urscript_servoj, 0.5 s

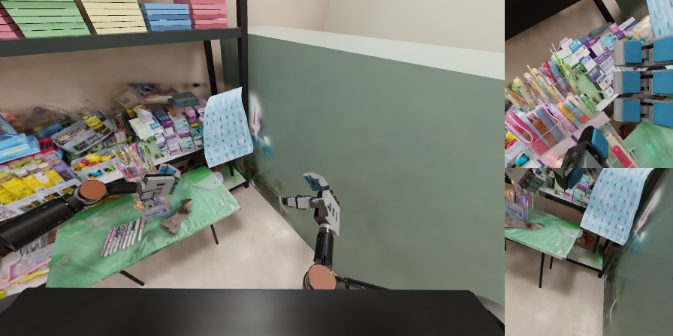R joints 115 -99 13 70 -67 -96 -34, 532 -169 320, 40 72 -57, -63 66 40, 140, tips -102 -33 150, -162 -198 129, -134 -218 126, -104 -235 124. L joints -134 -48 -34 66 -98 -31 -32, 701 477 245, 76 65 4, 65 -75 -11, 18, tips -99 71 132, -90 101 126, -63 114 123, -35 126 114. Torso joints 403. Base. Camera 127 -2 856, 73 0 -69, 0 -100 1
servoj([2.0133, -1.7279, 0.2270, 1.2137, -1.1636, -1.6722, -0.5865]) # right
rq_move(4) # right
set_thumb([-0.102, -0.033, 0.150]) # right
set_index([-0.162, -0.198, 0.129]) # right
set_middle([-0.134, -0.218, 0.126]) # right
set_ring([-0.104, -0.235, 0.124]) # right
servoj([-2.3319, -0.8381, -0.5970, 1.1462, -1.7184, -0.5470, -0.5640]) # left
rq_move(224) # left
set_thumb([-0.099, 0.071, 0.132]) # left
set_index([-0.090, 0.101, 0.126]) # left
set_middle([-0.063, 0.114, 0.123]) # left
set_ring([-0.035, 0.126, 0.114]) # left
set_torso([0.403])
set_base([0.000, 0.000, 0.0000])

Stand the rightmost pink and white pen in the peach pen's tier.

rq_move(1) # right
set_thumb([-0.102, -0.034, 0.150]) # right
servoj([-2.3930, -0.7935, -0.5065, 1.2716, -1.6078, -0.5135, -0.7796]) # left
rq_move(220) # left
set_thumb([-0.100, 0.071, 0.132]) # left
set_index([-0.090, 0.100, 0.126]) # left
set_middle([-0.063, 0.114, 0.122]) # left
set_ring([-0.035, 0.125, 0.114]) # left
